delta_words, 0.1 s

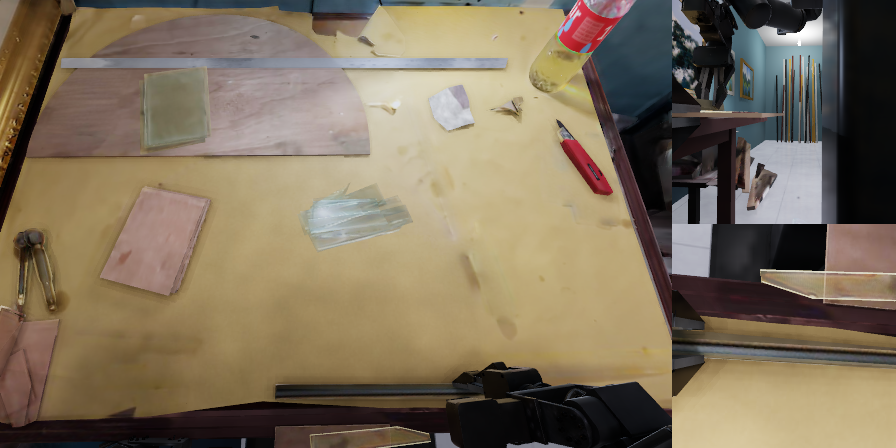R 211 551 -79, -26 97 -3, -7 1 100, 20. L -76 578 -189, 100 0 0, 0 100 0, 3. Camera 572, 2 94 33, 100 -2 0

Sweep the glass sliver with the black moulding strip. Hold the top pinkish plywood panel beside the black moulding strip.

R right 2 up 11 away 7 tipaway 1 close 12 L near 2 tipaway 0 close 3
